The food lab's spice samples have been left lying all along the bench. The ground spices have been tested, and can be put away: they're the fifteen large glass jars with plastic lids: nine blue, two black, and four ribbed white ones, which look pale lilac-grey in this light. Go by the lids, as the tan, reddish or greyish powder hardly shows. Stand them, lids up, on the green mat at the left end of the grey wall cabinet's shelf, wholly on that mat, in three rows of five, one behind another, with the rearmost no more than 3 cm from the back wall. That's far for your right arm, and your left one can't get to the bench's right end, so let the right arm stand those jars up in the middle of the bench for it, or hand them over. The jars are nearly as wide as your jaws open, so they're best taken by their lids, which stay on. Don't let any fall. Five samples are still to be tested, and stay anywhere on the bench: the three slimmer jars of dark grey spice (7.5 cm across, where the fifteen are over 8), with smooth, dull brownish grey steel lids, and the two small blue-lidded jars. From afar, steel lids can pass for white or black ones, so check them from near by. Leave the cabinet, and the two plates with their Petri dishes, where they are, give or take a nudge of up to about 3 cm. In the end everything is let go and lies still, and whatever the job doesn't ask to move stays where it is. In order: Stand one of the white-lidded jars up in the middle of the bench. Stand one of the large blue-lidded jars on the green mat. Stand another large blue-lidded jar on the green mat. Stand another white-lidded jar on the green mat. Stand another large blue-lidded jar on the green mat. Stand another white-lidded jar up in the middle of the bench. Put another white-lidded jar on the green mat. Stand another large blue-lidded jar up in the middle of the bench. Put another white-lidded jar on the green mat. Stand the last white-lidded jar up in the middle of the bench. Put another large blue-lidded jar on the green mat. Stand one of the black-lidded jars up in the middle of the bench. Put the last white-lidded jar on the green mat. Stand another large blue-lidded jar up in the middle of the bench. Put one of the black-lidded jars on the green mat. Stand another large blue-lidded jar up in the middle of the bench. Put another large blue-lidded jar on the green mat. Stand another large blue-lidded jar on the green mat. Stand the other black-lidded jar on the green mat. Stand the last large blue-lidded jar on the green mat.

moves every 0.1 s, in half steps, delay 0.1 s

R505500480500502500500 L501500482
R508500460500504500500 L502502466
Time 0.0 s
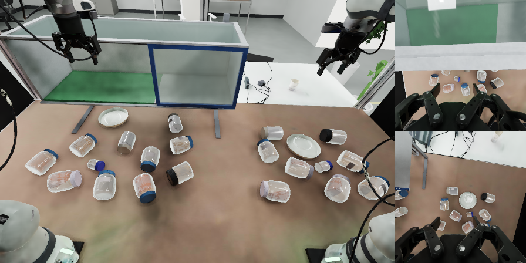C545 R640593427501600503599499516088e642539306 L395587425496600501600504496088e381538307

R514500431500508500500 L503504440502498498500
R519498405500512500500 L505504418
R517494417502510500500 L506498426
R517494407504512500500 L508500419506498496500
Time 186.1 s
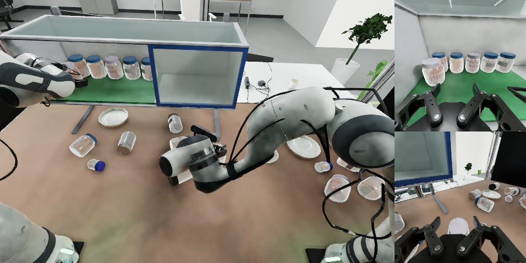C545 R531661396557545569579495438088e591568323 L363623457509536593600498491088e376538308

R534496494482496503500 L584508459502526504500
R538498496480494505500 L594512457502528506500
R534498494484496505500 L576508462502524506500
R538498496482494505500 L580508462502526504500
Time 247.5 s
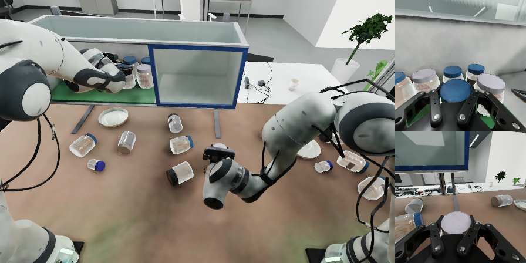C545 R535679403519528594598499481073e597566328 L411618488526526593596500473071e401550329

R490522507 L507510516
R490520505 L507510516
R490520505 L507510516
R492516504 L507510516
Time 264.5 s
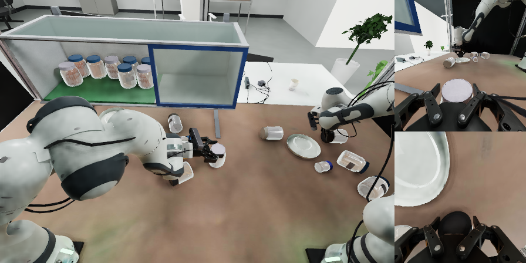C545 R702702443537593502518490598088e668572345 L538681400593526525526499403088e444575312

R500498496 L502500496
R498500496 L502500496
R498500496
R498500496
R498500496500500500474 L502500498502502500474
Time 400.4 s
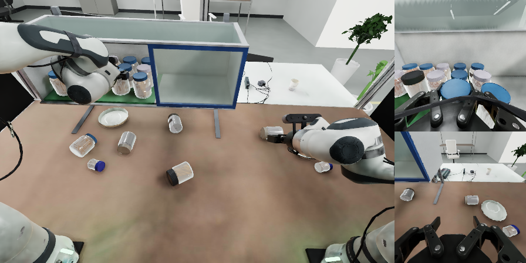C545 R594642387502566575600496500088e647539260 L409612463500527596600501500071e382538309

L500494494
L500494494
L498496496
L498498496
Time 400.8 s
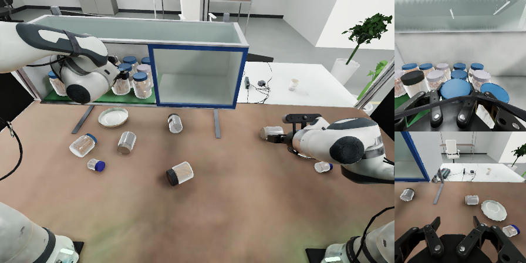C545 R594642387502566575600496500088e647539260 L409611462500527596600500500071e382538308

L498502496
L498504496
L498504496
L498504496
L498504496
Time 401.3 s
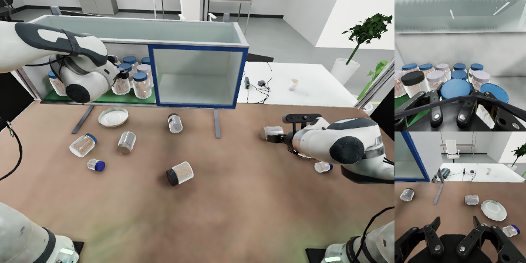C545 R594642387502566575600496500088e647539260 L409611462500527596600500500071e382538308

hold
hold
hold
L498496500
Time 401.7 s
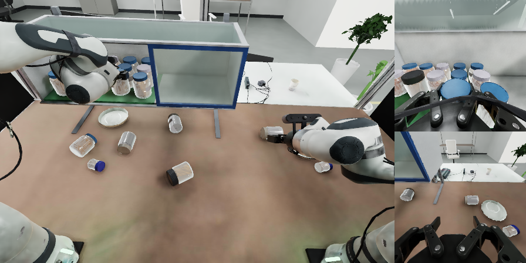C545 R594642387502566575600496500088e647539260 L409611462500527596600500500071e382538308

L498496500
hold
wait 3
L499502512504500500490
L501506522506500500490
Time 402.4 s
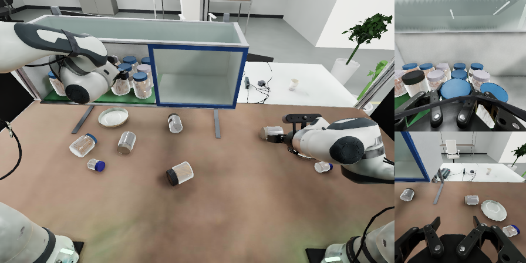C545 R594642387502566575600496500088e647539260 L409611462500527596600501500071e382538308

L501514526508500500490
L504526528
L505530524
L509534522
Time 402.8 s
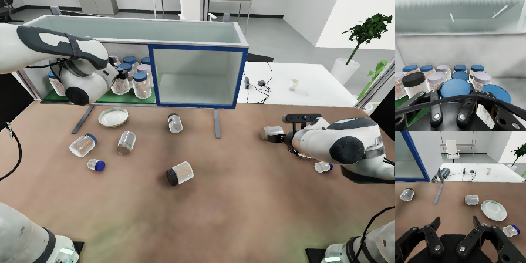C545 R594642387502566575600496500088e647539260 L408611463500524597600501500071e382538308

L509534520
L511532517
L511528515
L511530515
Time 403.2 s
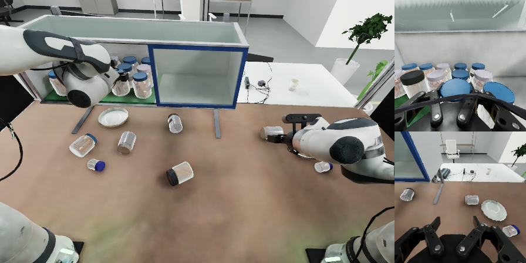C545 R594642387502566575600496500088e647539260 L408614464500524597600501500071e383539310

L511530515
L511526515
L511522515
L511518515
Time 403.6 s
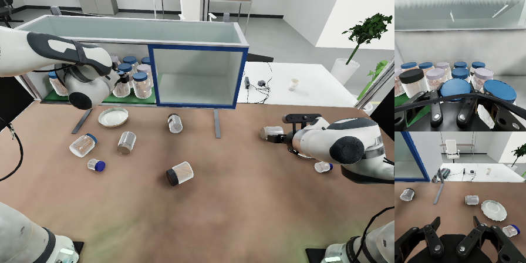C545 R594642387502566575600496500088e647539260 L408616464500524597600501500071e383539311

L511516513
L509514514
L507510512
L505504510
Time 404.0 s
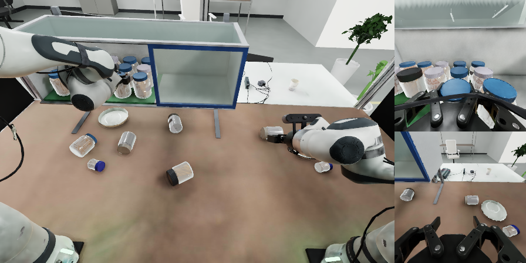C545 R594642387502566575600496500088e647539260 L409618464500523597600500500071e384539312

L502500508
L500500506
hold
hold
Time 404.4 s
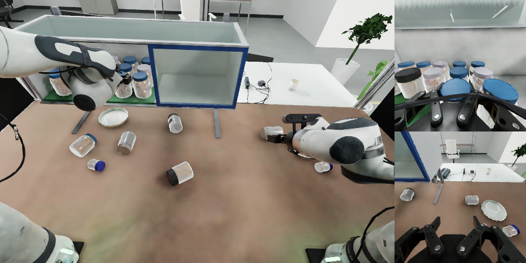C545 R594642387502566575600496500088e647539260 L409618466500523597600500500071e384540313

hold
hold
hold
hold
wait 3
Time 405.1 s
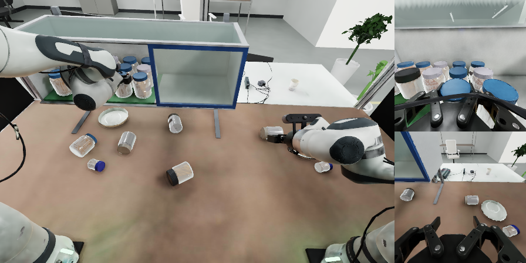C545 R594642387502566575600496500088e647539260 L410618466501523597600500499071e384540314

L496500498
L496500498
L498500498
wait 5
L498500498500498500518
L498500498500498500518
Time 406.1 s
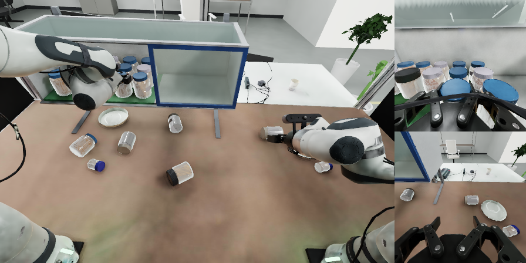C545 R594642387502566575600496500088e647539260 L409618466501524597600500499071e384540314

L498500498500498500518
L498502496500498500509
L498504496
L498504494
